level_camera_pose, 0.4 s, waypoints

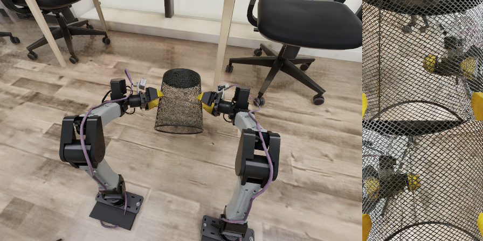R 98 565 567, -89 15 44, 32 88 34, 94. L -106 558 582, 94 16 30, 28 -88 -39, 94. Camera 810, 0 78 63, 100 0 0
R524641392411515544532588534094 L474639395594516530528412461094

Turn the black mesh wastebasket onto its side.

R516658391411524540523597493094 L479655394594524525524403501094
